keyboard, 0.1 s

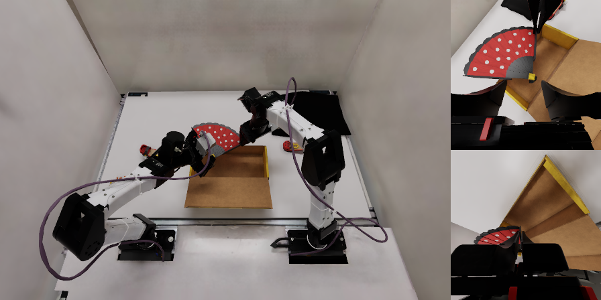R 59 795 551, -12 98 16, 52 20 -83, 3. L -88 787 494, 66 46 59, 58 19 -79, 86. Camera 946, -2 84 54, 100 2 0

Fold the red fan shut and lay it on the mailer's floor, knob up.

R> x3 L> d5 w4
